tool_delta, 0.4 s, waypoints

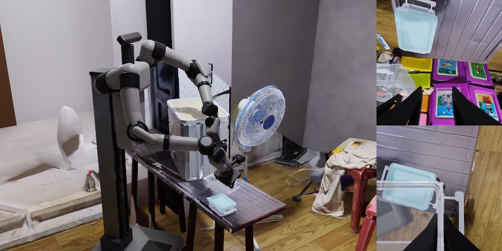R 187 816 1467, 27 88 38, 72 7 -69, 6. L 156 776 1640, 32 89 -34, 72 0 69, 34. Camera 993, 0 34 94, 100 0 0

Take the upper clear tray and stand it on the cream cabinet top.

R500500500500500500494 L459440523497493492499
